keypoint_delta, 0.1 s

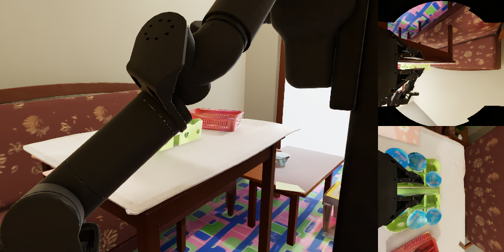R -117 166 933, -35 88 31, 67 0 74, 36. L -243 269 530, -29 1 96, 0 -100 1, 32. Camera 272, 0 23 97, 100 1 0

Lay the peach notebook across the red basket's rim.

R501491500490501488511501512 L487499515500530500500467501
